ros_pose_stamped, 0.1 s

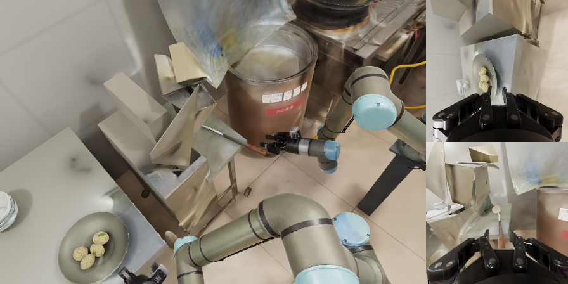R 492 146 763, 90 32 -30, 25 -94 -25, 55. L 412 923 891, 74 19 -64, -65 -3 -76, 29. Camera 3 750 1899, 48 -31 -82, -68 -73 -12
right_pose: {position: {x: 0.4924, y: 0.1460, z: 0.7634}, orientation: {x: -0.806, y: -0.030, z: -0.564, w: 0.176}}
right_gripper: {position: 0.0548}
left_pose: {position: {x: 0.4122, y: 0.9234, z: 0.8908}, orientation: {x: -0.679, y: 0.600, z: -0.237, w: 0.350}}
left_gripper: {position: 0.0286}

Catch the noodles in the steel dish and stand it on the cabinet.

finished: true
